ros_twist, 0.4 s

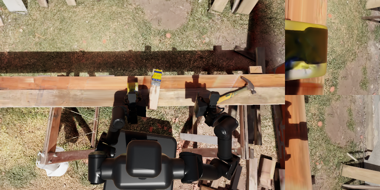R 430 -399 143, 79 -7 -61, -9 -100 0, 87. L 434 66 75, 75 6 -66, 6 -100 -1, 73. Camera 149 5 1471, 20 0 -98, 0 -100 0

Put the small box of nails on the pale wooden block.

right_twist: {linear: {x: 0.000, y: 0.000, z: 0.000}, angular: {x: 0.00, y: 0.00, z: 0.00}}
right_gripper: {position: 0.088}
left_twist: {linear: {x: -0.036, y: -0.237, z: -0.016}, angular: {x: 0.00, y: 0.14, z: -0.60}}
left_gripper: {position: 0.031}
